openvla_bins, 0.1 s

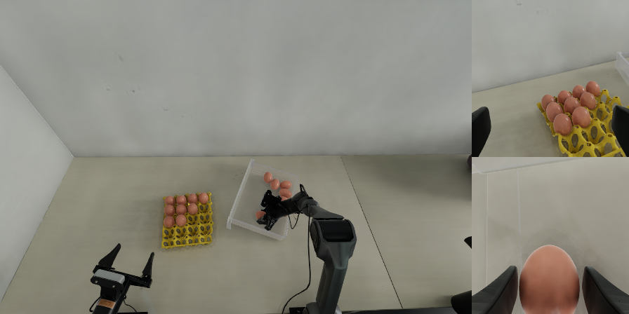R 112 253 1007, -58 41 70, 39 -62 68, 51. L -309 294 720, 17 -68 71, 97 25 1, 99. Camera 968, 3 -63 -78

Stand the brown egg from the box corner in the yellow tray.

128 128 128 127 128 129 117 128 128 128 128 128 128 255
